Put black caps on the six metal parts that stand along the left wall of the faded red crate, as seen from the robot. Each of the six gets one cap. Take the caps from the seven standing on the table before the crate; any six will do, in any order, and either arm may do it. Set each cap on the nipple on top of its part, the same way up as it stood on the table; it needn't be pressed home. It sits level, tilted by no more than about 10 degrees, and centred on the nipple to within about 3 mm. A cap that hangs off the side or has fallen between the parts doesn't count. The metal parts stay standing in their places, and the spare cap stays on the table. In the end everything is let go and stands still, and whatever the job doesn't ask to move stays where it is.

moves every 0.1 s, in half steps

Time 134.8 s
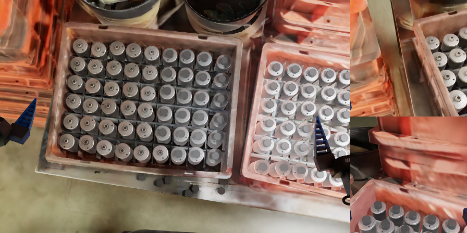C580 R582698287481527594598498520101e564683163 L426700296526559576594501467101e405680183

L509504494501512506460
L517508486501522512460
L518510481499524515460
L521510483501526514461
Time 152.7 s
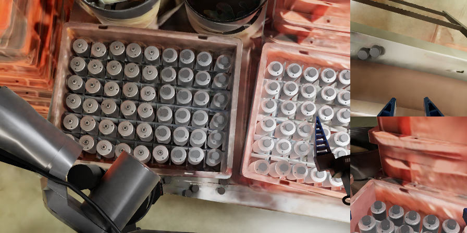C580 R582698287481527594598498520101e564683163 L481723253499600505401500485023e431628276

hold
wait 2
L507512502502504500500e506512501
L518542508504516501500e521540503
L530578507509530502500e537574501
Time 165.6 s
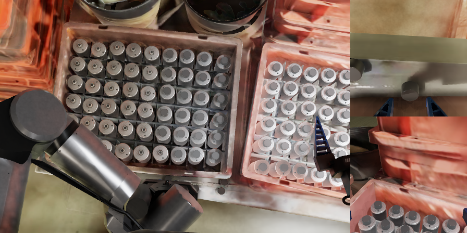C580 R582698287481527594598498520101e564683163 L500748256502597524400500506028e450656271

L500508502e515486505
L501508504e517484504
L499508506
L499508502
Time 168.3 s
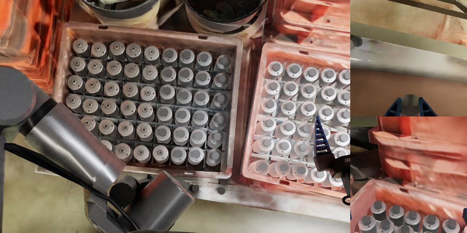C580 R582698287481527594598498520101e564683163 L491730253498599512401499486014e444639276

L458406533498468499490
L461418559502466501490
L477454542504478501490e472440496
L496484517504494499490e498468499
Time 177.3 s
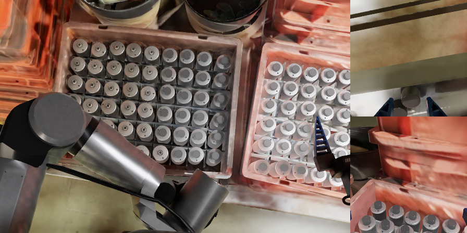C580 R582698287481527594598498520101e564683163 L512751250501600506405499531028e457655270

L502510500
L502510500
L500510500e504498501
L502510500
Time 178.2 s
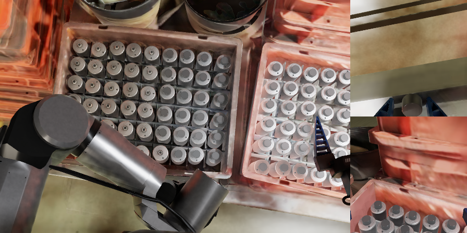C580 R582698287481527594598498520101e564683163 L512754250502600506405500531028e458656270

L500500500500500500472
L500500500500500500472
L500500500500500500486
L500500500500500500486
L500500500500500500486
L500468498
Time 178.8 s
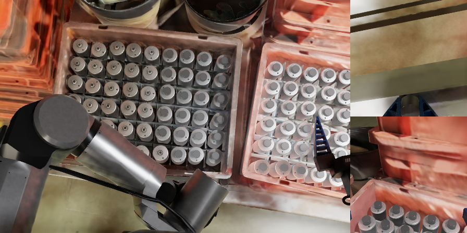C580 R582698287481527594598498520101e564683163 L512753249501600506405499531015e458655270

L500436498
L483410506501486498490
L462400513501470498490
L454398515500464500490e466406529
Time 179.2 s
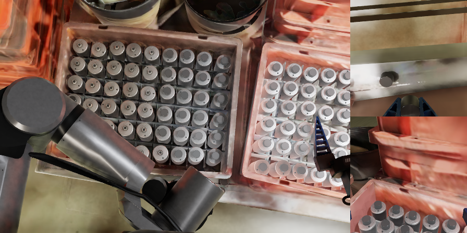C580 R582698287481527594598498520101e564683163 L506735250501600505401500516015e452645274

L456398515500464500490e471392523
L458408541502466500490
L460420563502466500490
L477454542502478500490e464444503
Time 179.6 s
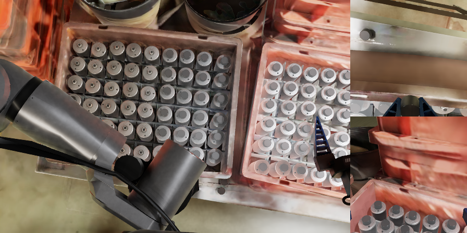C580 R582698287481527594598498520101e564683163 L498718257499600505400500492015e443629277

L495486514501494498490e494466499
hold
hold
hold
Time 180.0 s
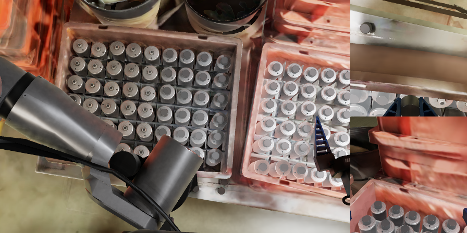C580 R582698287481527594598498520101e564683163 L497717258500600506400500491015e443626277

hold
L499500513500494500490e494500499
L489508548498474500490e475504500
L469516594496450499490e446510497
L439524630498430499490e424516492
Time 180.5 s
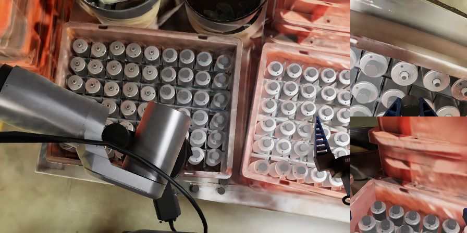C580 R582698287481527594598498520101e564683163 L493719272499600504406500467015e435627276

L402530649498418500490e412518484
L365534650496414501490e408516477
L339532635499416502490e413514472
L331528610501424504490e425510469
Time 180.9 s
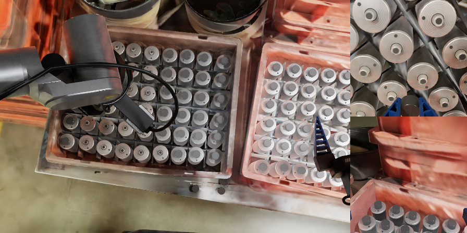C580 R582698287481527594598498520101e564683163 L464726302496600502441499419015e418629272

L354520576501442504490e442506473
L403512542501464504490e465504482
L464506511500486500490e486502491
L496502499
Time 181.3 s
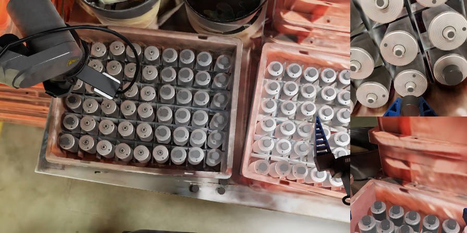C580 R582698287481527594598498520101e564683163 L448728310494600502460500408015e411630269

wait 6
L500502500
L500506500
L500510502
L500510502
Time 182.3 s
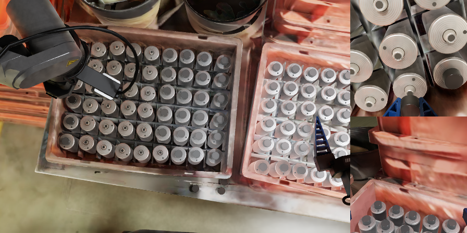C580 R582698287481527594598498520101e564683163 L448729310494600502460499408015e411631269

L500510500
L500510500
L500510500
L500510500
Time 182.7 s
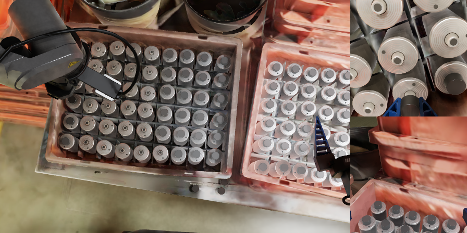C580 R582698287481527594598498520101e564683163 L448731310494600502460499408015e411632269

L498510500
L498512500
L498512500
L500510500
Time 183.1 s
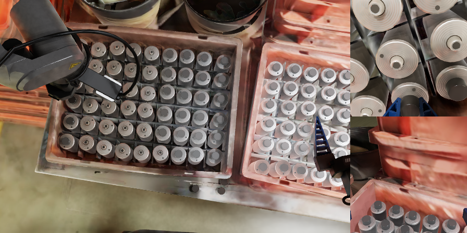C580 R582698287481527594598498520101e564683163 L448732310494600502460499408015e411633269

L500506500
L500504500
hold
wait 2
L500502500500500502514
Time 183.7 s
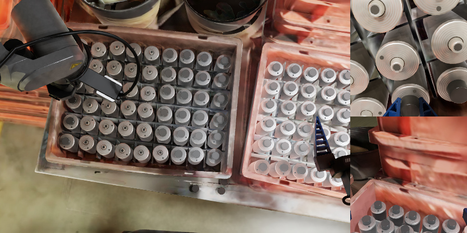C580 R582698287481527594598498520101e564683163 L448733310494600502460499408016e412633269

L500502500500500502509
L500500500500500500506
hold
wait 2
L500470500
